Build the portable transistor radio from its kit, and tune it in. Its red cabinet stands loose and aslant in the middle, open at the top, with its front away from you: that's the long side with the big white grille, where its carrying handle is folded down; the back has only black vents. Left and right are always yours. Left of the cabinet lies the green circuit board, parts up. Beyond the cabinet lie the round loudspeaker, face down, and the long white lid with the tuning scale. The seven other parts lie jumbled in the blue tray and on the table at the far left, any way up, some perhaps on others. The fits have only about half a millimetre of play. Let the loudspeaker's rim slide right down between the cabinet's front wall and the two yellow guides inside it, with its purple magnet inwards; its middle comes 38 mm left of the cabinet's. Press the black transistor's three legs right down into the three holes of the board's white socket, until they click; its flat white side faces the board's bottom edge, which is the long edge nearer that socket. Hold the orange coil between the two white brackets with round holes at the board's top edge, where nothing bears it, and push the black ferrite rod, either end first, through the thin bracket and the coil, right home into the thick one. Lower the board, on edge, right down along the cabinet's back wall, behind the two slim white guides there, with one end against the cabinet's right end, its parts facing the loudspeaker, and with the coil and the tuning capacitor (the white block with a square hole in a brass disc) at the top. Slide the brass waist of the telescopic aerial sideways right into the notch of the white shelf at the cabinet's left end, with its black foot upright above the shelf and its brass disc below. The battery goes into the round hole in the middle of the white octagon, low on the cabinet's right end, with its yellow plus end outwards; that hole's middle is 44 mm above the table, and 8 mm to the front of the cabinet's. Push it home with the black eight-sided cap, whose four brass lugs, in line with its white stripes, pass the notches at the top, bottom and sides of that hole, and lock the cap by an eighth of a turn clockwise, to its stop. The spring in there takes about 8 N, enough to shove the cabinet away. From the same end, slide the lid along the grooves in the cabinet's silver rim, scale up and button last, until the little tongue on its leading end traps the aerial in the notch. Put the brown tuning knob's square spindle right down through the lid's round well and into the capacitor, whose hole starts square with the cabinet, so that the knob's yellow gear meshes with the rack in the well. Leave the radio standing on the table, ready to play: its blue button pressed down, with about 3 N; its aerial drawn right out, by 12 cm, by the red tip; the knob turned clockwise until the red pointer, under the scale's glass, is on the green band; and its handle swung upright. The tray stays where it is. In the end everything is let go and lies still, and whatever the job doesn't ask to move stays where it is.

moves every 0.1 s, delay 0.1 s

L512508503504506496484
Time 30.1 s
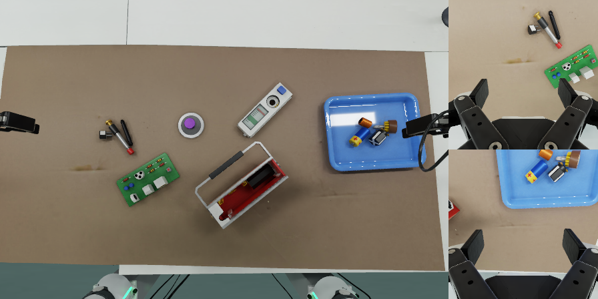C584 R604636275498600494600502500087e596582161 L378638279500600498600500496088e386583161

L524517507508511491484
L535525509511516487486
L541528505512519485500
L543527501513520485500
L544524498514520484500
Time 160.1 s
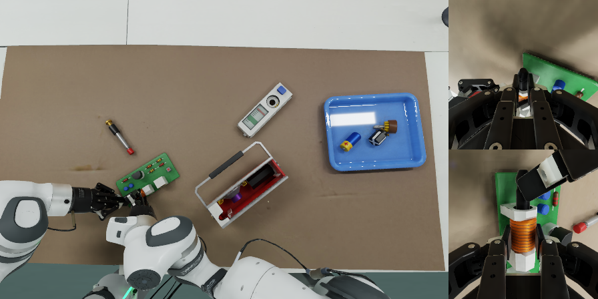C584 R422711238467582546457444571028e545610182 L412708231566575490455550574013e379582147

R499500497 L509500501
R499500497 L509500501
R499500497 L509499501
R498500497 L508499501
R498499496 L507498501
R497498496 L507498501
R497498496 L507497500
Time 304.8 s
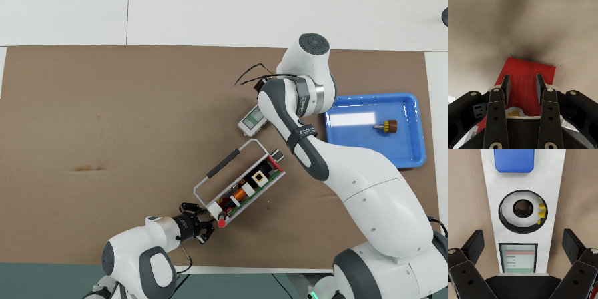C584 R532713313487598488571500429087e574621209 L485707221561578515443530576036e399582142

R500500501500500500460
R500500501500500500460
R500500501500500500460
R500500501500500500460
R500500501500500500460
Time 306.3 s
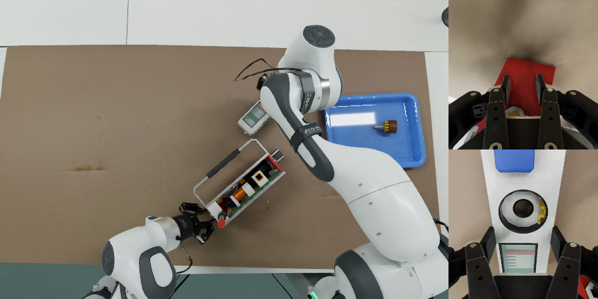C584 R532705314487598488571501430063e574620209 L485707221561578515443530576036e399582142

R502424497
R504425496
R513432489500504499490
R521440482500505498490
R530459473500506498490
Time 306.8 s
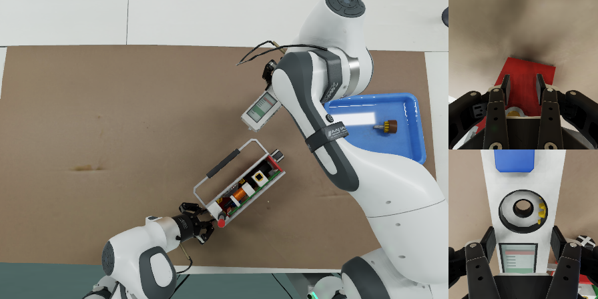C584 R534678313486598489572502431063e577614205 L485707221561578515443530576036e399582142

R537474465499506498490
R537487461498506498490
R538494459499505498490
R538496458500504499490
R536496460501503499490
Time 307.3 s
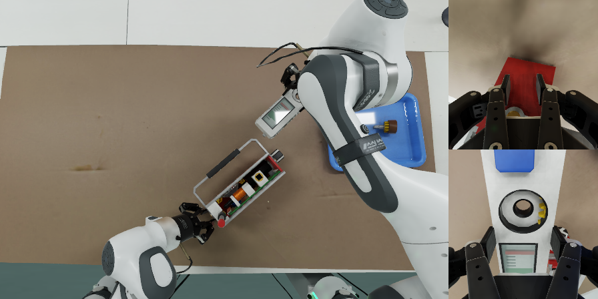C584 R544673305487598488569500428063e581603197 L485707221561578515443530576036e399582142

R537498459501503499490
R536500460502503500490
R534501463502503500490
R525500471502503500490
R517504478
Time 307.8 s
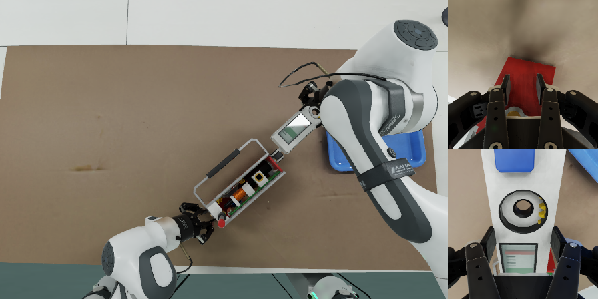C584 R556675293487598487567499426063e586593186 L485707221561578515443530576036e399582142

R511507485
R508510489
R507510492
R507506493
R507502494
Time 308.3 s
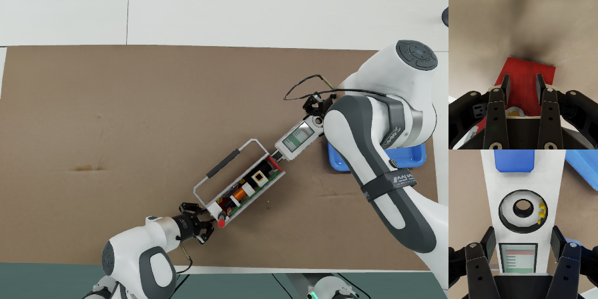C584 R560681289487598487566499425063e587590182 L485707221561578515443530576036e399582142

R506500495
R506499495
R506499494
R505497495
R504494495
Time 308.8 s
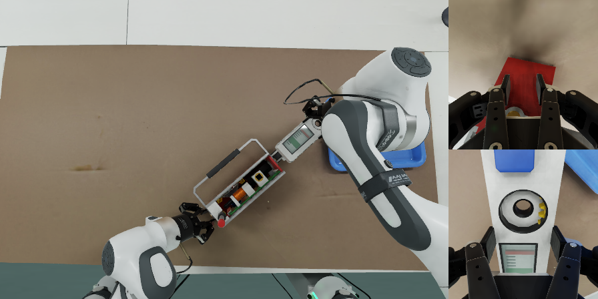C584 R561685288487598487566499425063e587590182 L485707221561578515443530576036e399582142

R504492496
R503490497
R503490497
R503490498
R503491497
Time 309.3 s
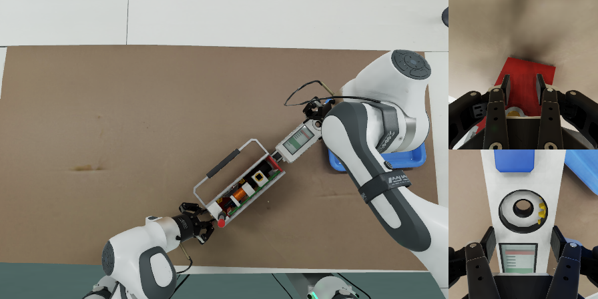C584 R561685288487598488566499425063e587590181 L485707221561578515443530576036e399582142

R501494497
R500497498
hold
R498502501
R498503502
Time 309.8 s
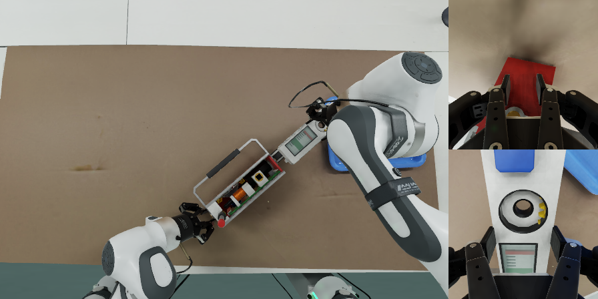C584 R562682286487599489565501424063e588589178 L485707221561578515443530576036e399582142

R498502502
R498501502
R499501503
R499501503
R500501503
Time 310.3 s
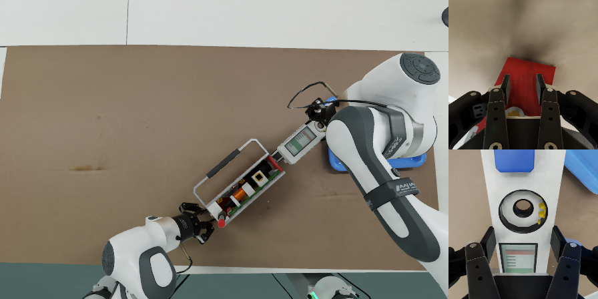C584 R562683286487599489566501424063e588589178 L485707221561578515443530576036e399582142

R500501503
R497502500
R493502497
R491502495
R490502493
R492502493
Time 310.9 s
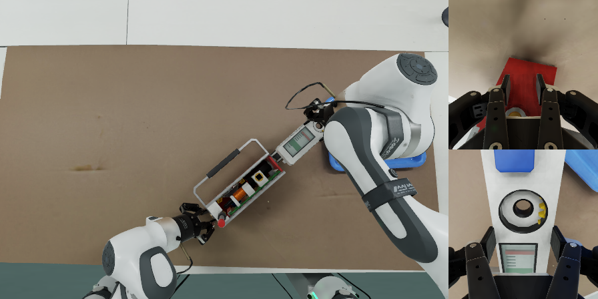C584 R560683286487599489566501425063e588589178 L485707220561578514443531576036e399582142

R493502492
R493502491
R493502490500503500490
R494500491500503499490
R496499491500503499490
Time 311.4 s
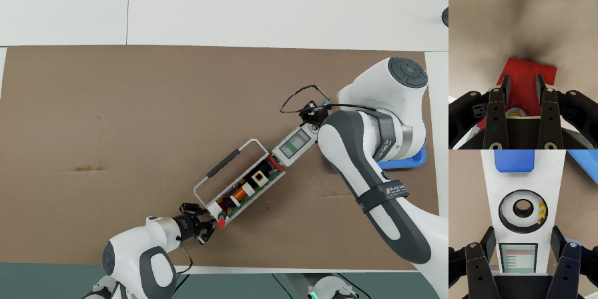C584 R558684285487598489567501426063e587589178 L485707220561578514443530577036e399582142

R498497492500503499490
R500497493500503499490
R500496493500503499490
R500496493500503499490
R500496494
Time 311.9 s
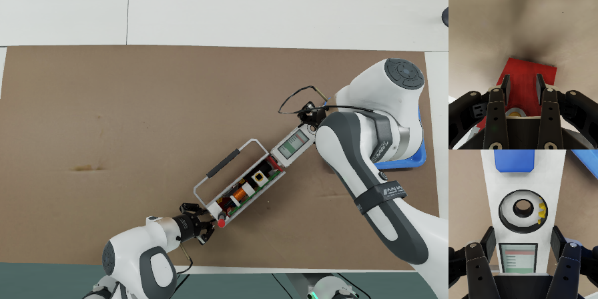C584 R557685284487598489566500425063e587588178 L485707220561578514444530577036e399582142

R500497494
R501498496
R502499498
R503501500
R503501502
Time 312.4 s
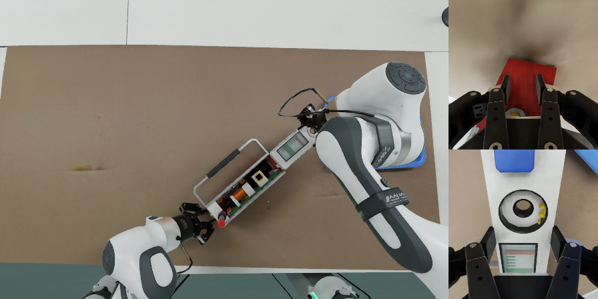C584 R556683282486598489565501424063e587587176 L485707220561578514443531577036e399582142

R503501503
R503501503
R503501503
R502501503
R501501502
